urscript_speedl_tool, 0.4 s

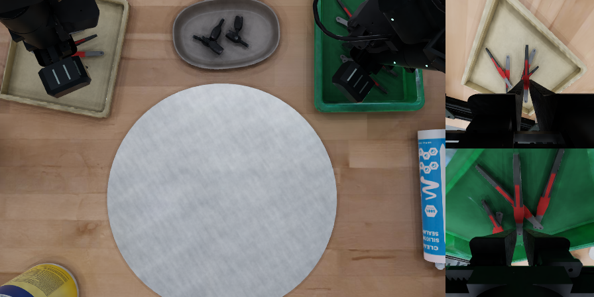R 211 690 192, -40 87 29, -59 0 -80, 9. L -270 645 175, -8 100 -3, 42 0 -91, 9. Camera 704, -1 100 2, 100 1 0

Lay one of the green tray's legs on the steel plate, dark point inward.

speedl(in_tool([-0.046, -0.001, -0.084, 0.01, -0.02, 0.00]), a=5) # right
rq_move(255) # right
speedl(in_tool([0.000, 0.000, 0.000, 0.00, 0.00, 0.00]), a=5) # left
rq_move(255) # left
